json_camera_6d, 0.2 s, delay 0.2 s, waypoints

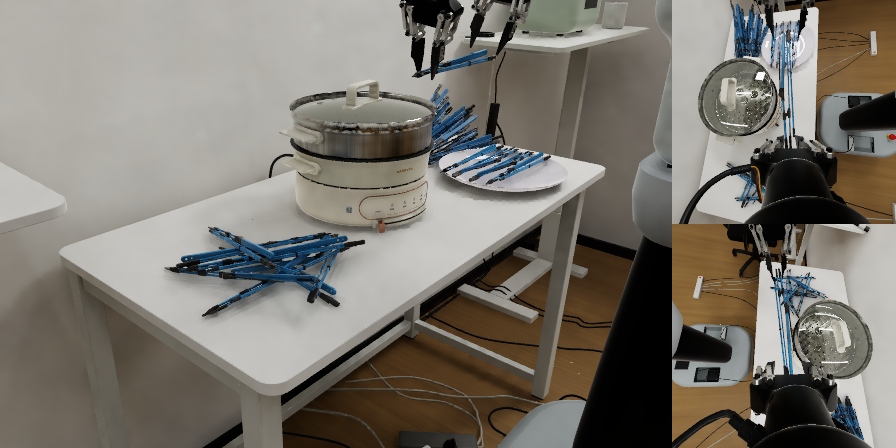R 275 -328 1104, -33 91 24, -73 -41 55, 55. L 141 -239 941, 3 75 67, 80 39 -46, 23. Camera 483, 0 -92 -40
{"right": {"position": [0.275, -0.328, 1.104], "rotation": [-0.599, -0.004, -0.801, -0.730, -0.408, 0.548], "gripper": 0.055}, "left": {"position": [0.141, -0.239, 0.941], "rotation": [0.604, -0.542, 0.584, 0.797, 0.387, -0.464], "gripper": 0.023}}

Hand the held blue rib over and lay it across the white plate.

{"right": {"position": [0.260, -0.347, 1.074], "rotation": [-0.600, 0.008, -0.800, -0.727, -0.421, 0.542], "gripper": 0.055}, "left": {"position": [0.161, -0.271, 0.976], "rotation": [0.649, -0.532, 0.544, 0.760, 0.411, -0.504], "gripper": 0.000}}
